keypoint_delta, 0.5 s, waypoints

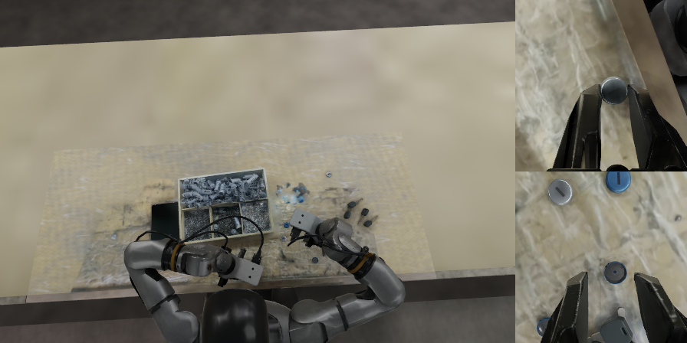R 136 917 153, -25 96 10, 45 3 89, 30. L -46 927 50, 38 91 -15, -33 -1 -94, 16. Camera 951, -1 94 35, 100 1 0

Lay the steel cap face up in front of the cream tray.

R503499502500502499506501507 L500500500502500506498500494
